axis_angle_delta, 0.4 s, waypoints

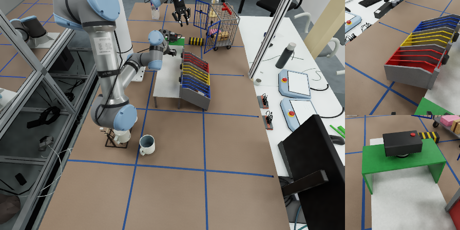R 330 -98 246, 13 62 -77, 98 -20 0, 78. L 436 122 338, 33 -55 -77, -86 -51 0, 45. Camera 436 -1135 1007, -4 57 -82, 100 7 0

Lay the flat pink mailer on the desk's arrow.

right position: 0.7 1.9 0.1; rotation: 0.02 0.00 1.00 11.3; gripper: 8.1
left position: 4.5 17.2 -5.6; rotation: -0.09 -0.20 0.98 31.9; gripper: 7.8
